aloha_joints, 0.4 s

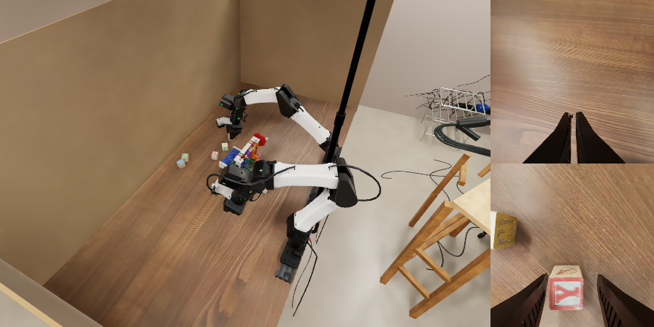R joints 0 147 127 -57 -11 -44, 549 -217 26, 23 19 -95, 71 -71 3, 51. L joints 20 64 58 -55 5 10, 260 327 202, 49 8 -87, 15 -99 0, 4. Camera -65 832 1046, 31 -62 -72, -90 -44 0
[0.342, 1.110, 1.007, -0.961, 0.082, 0.171, 0.04, 0.004, 2.559, 2.215, -0.988, -0.183, -0.774, 0.56]

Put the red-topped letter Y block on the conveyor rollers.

[0.342, 1.110, 1.007, -0.961, 0.082, 0.171, 0.04, 0.003, 2.557, 2.184, -0.984, -0.192, -0.774, 0.47]
